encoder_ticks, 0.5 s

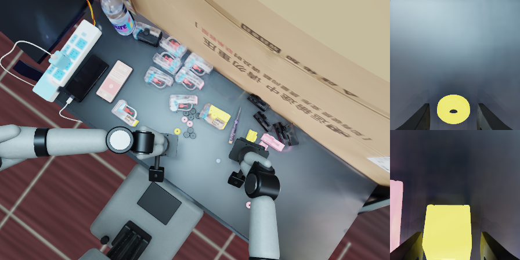R joints -51 25 -63 -65 -96 -42 -22, 549 -122 21, 38 9 -92, -23 97 0, 35. L joints -39 45 -63 -106 -44 -8 -72, 387 99 15, 0 0 -100, -51 86 0, 29. Camera 441 -2 834, 6 6 -100, 59 -81 -1
1463,2333,1336,1306,958,1575,1795,35,1602,2564,1327,842,1542,1958,1228,29

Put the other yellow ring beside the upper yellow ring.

1463,2333,1336,1306,958,1575,1795,37,1542,2537,1380,857,1624,1951,1153,32
